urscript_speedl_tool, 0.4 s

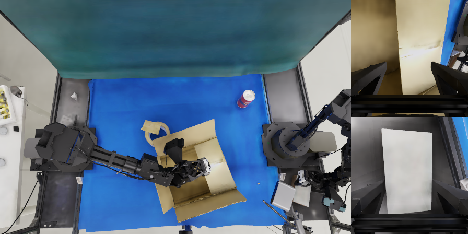R 539 979 -27, -28 92 -26, -93 -20 31, 63. L 97 874 44, 59 78 19, 75 -62 24, 64. Camera 1006, 0 96 27, 100 0 0

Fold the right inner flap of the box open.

speedl(in_tool([0.010, 0.007, -0.034, 0.00, 0.00, 0.00]), a=5) # right
rq_move(167) # right
speedl(in_tool([0.002, 0.016, 0.108, 0.00, 0.00, 0.00]), a=5) # left
rq_move(0) # left
